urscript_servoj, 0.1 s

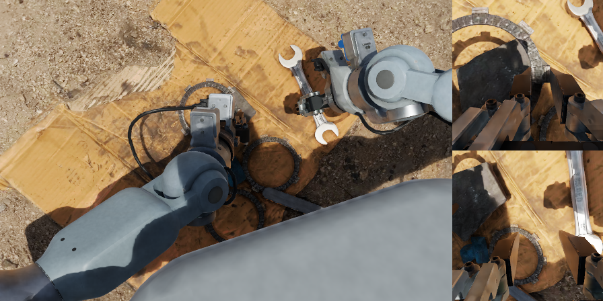R joints -39 31 -38 99 105 -27 30, 352 -212 121, 21 28 -94, -2 -96 -29, 41. L joints 39 -66 49 -87 -70 14 -38, 391 -86 104, 49 -39 -78, -40 -90 19, 17. Camera 97 29 1208, 20 -7 -98, -31 -95 0
servoj([-0.6816, 0.5444, -0.6562, 1.7263, 1.8322, -0.4694, 0.5189]) # right
rq_move(152) # right
servoj([0.6828, -1.1606, 0.8587, -1.5149, -1.2196, 0.2518, -0.6555]) # left
rq_move(213) # left

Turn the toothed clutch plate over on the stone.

servoj([-0.6581, 0.5734, -0.6781, 1.7641, 1.8330, -0.4936, 0.7082]) # right
rq_move(139) # right
servoj([0.6935, -1.2601, 0.8968, -1.4332, -1.1388, 0.2930, -0.7747]) # left
rq_move(255) # left
